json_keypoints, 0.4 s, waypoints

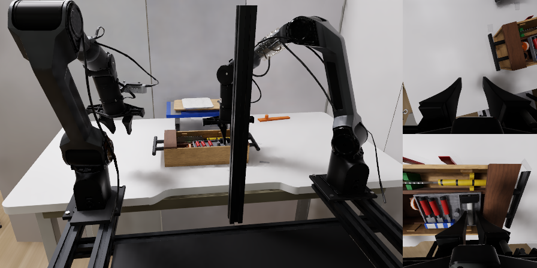R 256 -59 61, 0 -1 -100, 1 -100 1, 17. L 225 271 130, 33 -8 -94, -25 -97 -1, 43. Camera -617 126 475, 91 -10 -40, -11 -99 0
{"right": {"points": [256.4, -58.6, 181.1, 255.7, -41.1, 61.0, 256.2, -77.6, 61.2]}, "left": {"points": [185.2, 280.5, 243.1, 217.5, 240.1, 130.3, 233.4, 301.5, 130.7]}}

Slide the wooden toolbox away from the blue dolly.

{"right": {"points": [257.3, -57.0, 214.2, 257.2, -38.9, 94.2, 257.8, -75.1, 94.2]}, "left": {"points": [185.3, 280.6, 243.1, 217.3, 239.8, 130.2, 233.5, 302.0, 130.7]}}
